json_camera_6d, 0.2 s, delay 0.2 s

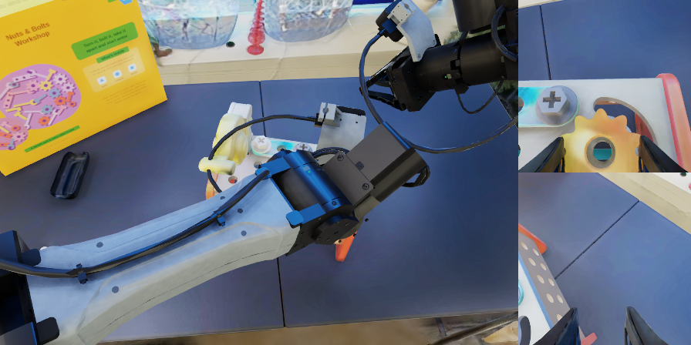R 178 -138 548, -56 -3 83, 66 -62 43, 32. L 100 -8 543, 12 -27 96, 98 16 -8, 48. Camera 631, 1 -56 -83
{"right": {"position": [0.178, -0.138, 0.548], "rotation": [-0.500, -0.788, -0.359, 0.663, -0.615, 0.426], "gripper": 0.032}, "left": {"position": [0.100, -0.008, 0.543], "rotation": [0.129, -0.950, -0.283, 0.984, 0.157, -0.078], "gripper": 0.048}}

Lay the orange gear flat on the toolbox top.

{"right": {"position": [0.178, -0.138, 0.548], "rotation": [-0.499, -0.788, -0.361, 0.663, -0.615, 0.427], "gripper": 0.032}, "left": {"position": [0.102, 0.001, 0.551], "rotation": [0.134, -0.953, -0.273, 0.984, 0.160, -0.077], "gripper": 0.038}}
